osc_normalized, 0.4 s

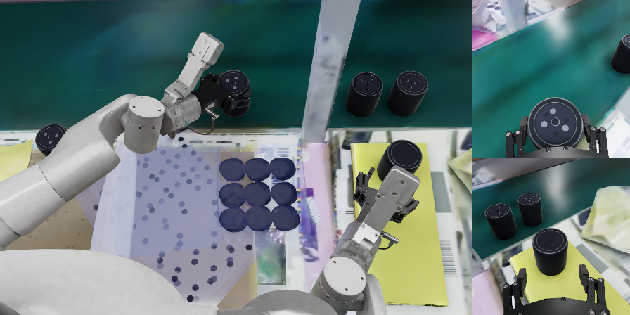R 314 -432 127, 79 -49 -36, -53 -85 0, 70. L 548 -142 114, 68 -54 -49, -62 -78 -1, 70. Camera -4 -201 853, 46 6 -89, 2 -100 -5

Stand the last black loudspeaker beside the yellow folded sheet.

[0.000, 0.000, 0.000, 0.000, 0.000, 0.000, -1.00, -0.295, 0.543, 0.095, -0.001, 0.003, 0.252, -0.45]
